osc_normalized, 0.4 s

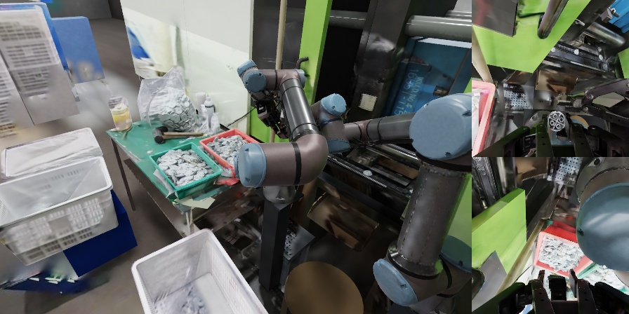R 59 372 285, 7 74 -67, -95 -17 -28, 40. L 54 386 288, 32 -40 -86, 3 -90 43, 29. Camera -730 -274 823, 52 65 -56, 78 -63 0

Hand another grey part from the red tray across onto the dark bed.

[-0.007, 0.021, -0.002, 0.000, 0.000, 0.000, 0.07, 0.000, 0.000, 0.000, 0.000, 0.000, 0.000, 0.58]
